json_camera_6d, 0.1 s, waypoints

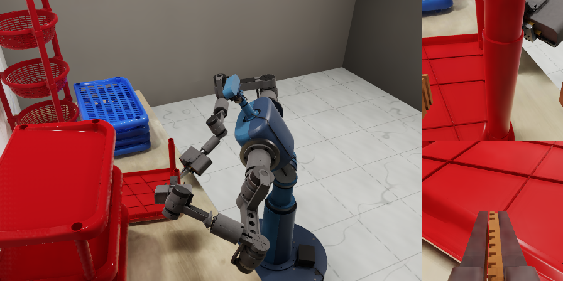R -144 168 1806, -67 69 -26, -67 -42 61, 0. L -144 178 1592, -4 -21 98, 100 -2 4, 64. Base. Camera 1232, 0 -83 -56
{"right": {"position": [-0.144, 0.168, 1.806], "rotation": [-0.315, -0.583, -0.749, -0.669, -0.423, 0.611], "gripper": 0.000}, "left": {"position": [-0.144, 0.178, 1.592], "rotation": [-0.012, -0.977, -0.213, 0.999, -0.020, 0.037], "gripper": 0.064}, "base": [0.000, 0.000, 0.000]}

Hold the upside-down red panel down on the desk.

{"right": {"position": [-0.158, 0.180, 1.796], "rotation": [-0.340, -0.565, -0.752, -0.663, -0.423, 0.618], "gripper": 0.000}, "left": {"position": [-0.144, 0.178, 1.592], "rotation": [-0.012, -0.977, -0.213, 0.999, -0.020, 0.037], "gripper": 0.064}, "base": [0.000, 0.000, 0.000]}
